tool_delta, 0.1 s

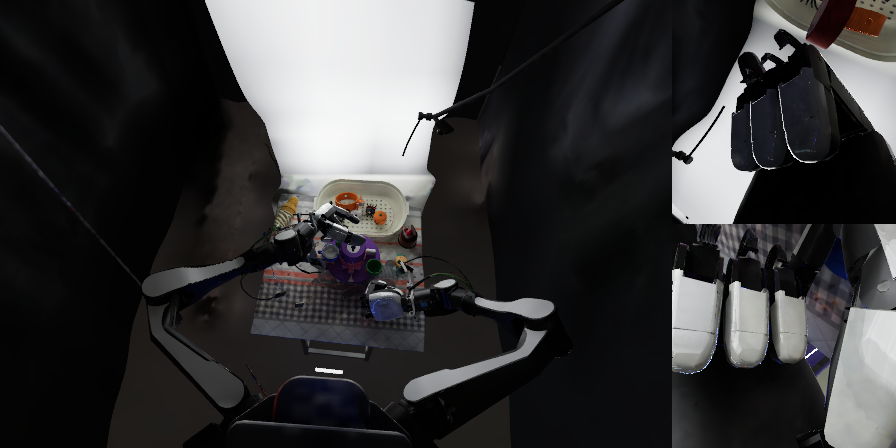R 136 1122 439, -9 94 33, 96 0 28, 8, tips 36 87 68, 38 52 73, 22 74 7, 37 72 -7, 50 71 -23. L 67 957 552, 99 12 2, -8 49 87, 86, tips 19 -128 80, 19 -16 83, 19 -76 9, 34 -74 0, 49 -77 -18. Camera 1162, 1 86 52, 100 -1 0

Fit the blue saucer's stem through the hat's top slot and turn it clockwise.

R496489489505490511492t500500500i500500500 L507489498498500497507t500500500i500500500
